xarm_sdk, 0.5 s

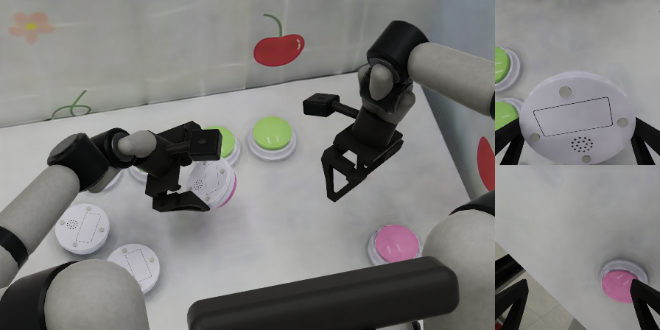R 377 -187 162, -23 31 -92, 58 -72 -39, 89. L 444 25 126, -8 -65 -76, -95 27 -13, 87. Camera -176 86 1109, 54 -11 -83, -21 -98 0
right.set_servo_cartesian([376.6, -186.7, 161.9, -157.1, -0.9, 38.7])
right.set_gripper_position(839)
left.set_servo_cartesian([444.5, 24.7, 126.0, -170.1, -39.6, -112.4])
left.set_gripper_position(820)

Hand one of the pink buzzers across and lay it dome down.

right.set_servo_cartesian([343.8, -232.1, 136.5, -170.1, 5.8, 40.4])
right.set_gripper_position(850)
left.set_servo_cartesian([439.3, 5.5, 96.2, -172.9, -24.2, -118.4])
left.set_gripper_position(432)
